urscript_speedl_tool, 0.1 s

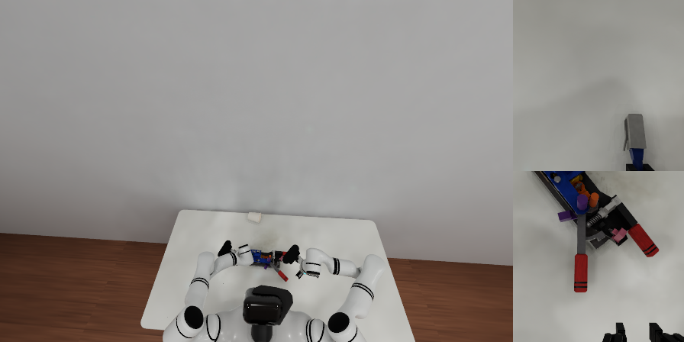R 233 1155 316, 5 98 17, 70 -16 70, 30. L -165 1322 435, -30 94 16, 48 0 88, 11. Camera 1338, 0 75 66, 100 0 0

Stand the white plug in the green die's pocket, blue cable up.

speedl(in_tool([0.000, 0.000, 0.000, 0.00, 0.00, 0.00]), a=5) # right
rq_move(131) # right
speedl(in_tool([0.030, -0.003, -0.073, -0.01, -0.03, 0.00]), a=5) # left
rq_move(255) # left
